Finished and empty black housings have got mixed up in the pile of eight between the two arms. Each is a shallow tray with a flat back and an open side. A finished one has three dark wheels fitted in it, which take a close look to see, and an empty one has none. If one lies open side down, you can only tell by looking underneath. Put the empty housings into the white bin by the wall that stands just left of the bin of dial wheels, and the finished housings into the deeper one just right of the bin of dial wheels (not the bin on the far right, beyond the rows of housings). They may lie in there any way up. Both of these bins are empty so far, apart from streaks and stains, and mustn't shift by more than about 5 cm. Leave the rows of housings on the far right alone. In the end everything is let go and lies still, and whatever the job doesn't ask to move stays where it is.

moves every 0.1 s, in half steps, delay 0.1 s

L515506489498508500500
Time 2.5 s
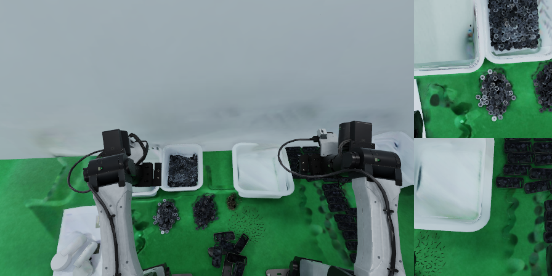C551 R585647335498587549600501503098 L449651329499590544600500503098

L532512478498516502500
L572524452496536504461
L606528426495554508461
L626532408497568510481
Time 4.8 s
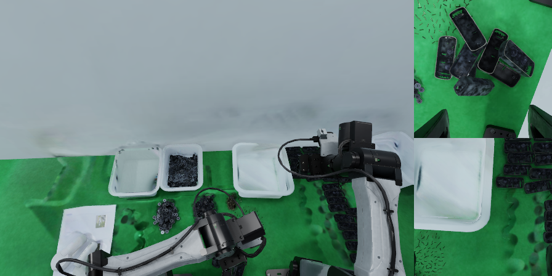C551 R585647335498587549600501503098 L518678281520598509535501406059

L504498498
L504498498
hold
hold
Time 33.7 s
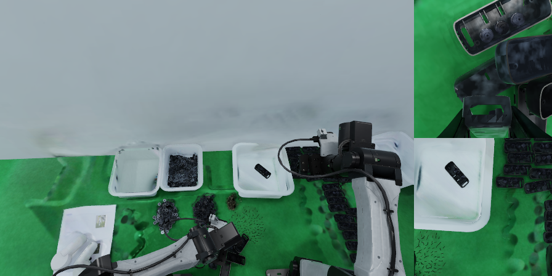C551 R585647335498587549600501503098 L506708284513598514595491471031

L565324537537516435490
L594332558556528406490
L580338557576538400490
L553354536585544413490
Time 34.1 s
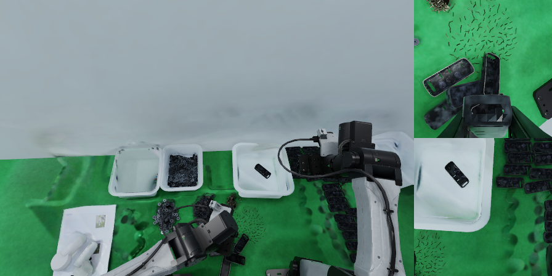C551 R585647335498587549600501503098 L519680294552578535584462461031

L515370509596542429490
L496370494607536438490
L469368467616526449490
L452372448622518458490
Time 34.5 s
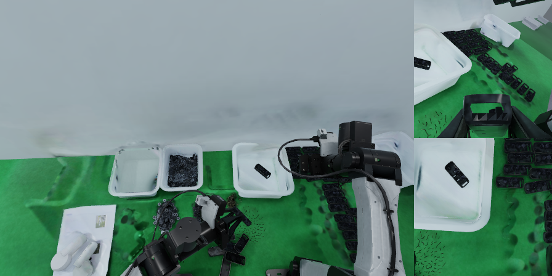C551 R585647335498587549600501503098 L522648300585504553551462422031

L451394440611510469490
L457416440596504478490
L476452452569504492490
L487474463548504498490
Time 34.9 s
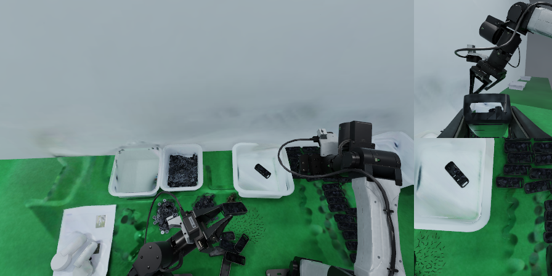C551 R585647335498587549600501503098 L513630294580460545547494412031

L500494474528506504490
L504502480516506505490
L503504484510506505490
L503504486508504505490
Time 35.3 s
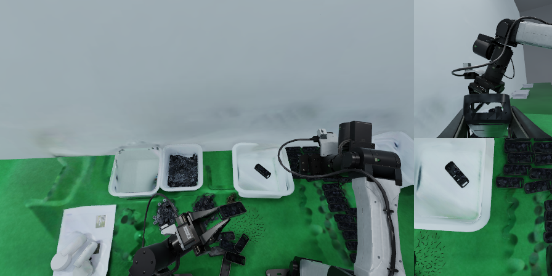C551 R585647335498587549600501503098 L512627291580454539546505412031

L501504488508504503490
L501502488508504503490
L501502488508504503490
L501502488506504502490
